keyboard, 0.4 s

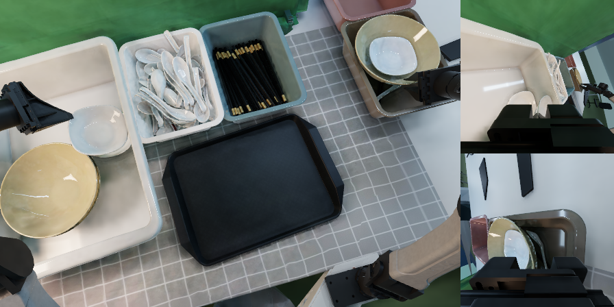R 456 678 405, 10 80 60, 21 57 -79, 20. L -375 609 280, 61 53 60, 71 -70 -10, 2. Camera 766, -1 95 30, 100 1 0

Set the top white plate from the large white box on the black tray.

L> d5 r26 s16 x2
